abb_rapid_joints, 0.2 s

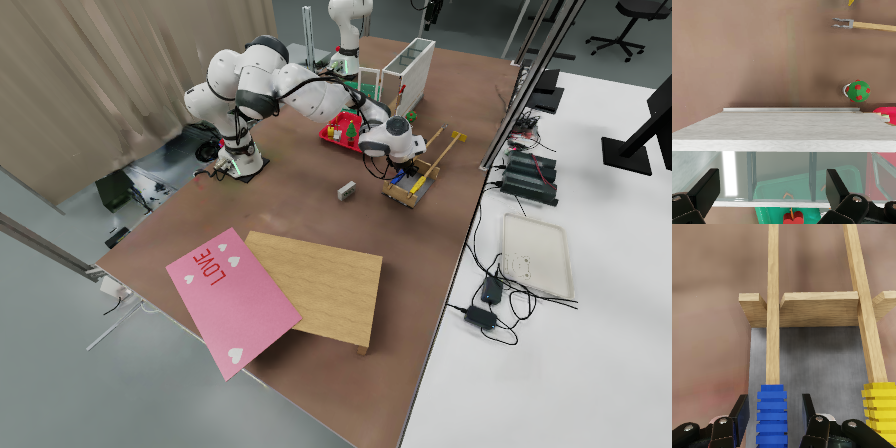R joints -23 52 43 -99 -14 148 -65, 671 -275 56, 7 43 -90, 99 -15 1, 47. L joints -48 2 22 -99 0 100 -22, 519 291 403, -1 1 -100, -4 -100 -1, 87. Camera 846 -1158 864, -30 51 -81, 87 48 -2
T_ROB_R: MoveAbsJ [-23.5,52.1,42.8,-99.0,-13.7,148.4,-65.4], vmax, fine, tool0;
T_ROB_R: g_MoveTo 47.4;
T_ROB_L: MoveAbsJ [-47.5,1.6,22.0,-99.3,-0.1,99.9,-22.0], vmax, fine, tool0;
T_ROB_L: g_MoveTo 87.2;

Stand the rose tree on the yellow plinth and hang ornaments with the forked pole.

T_ROB_R: MoveAbsJ [-25.3,48.5,44.3,-100.8,-12.3,146.3,-65.3], vmax, fine, tool0;
T_ROB_R: g_MoveTo 46.1;
T_ROB_L: g_MoveTo 87.6;
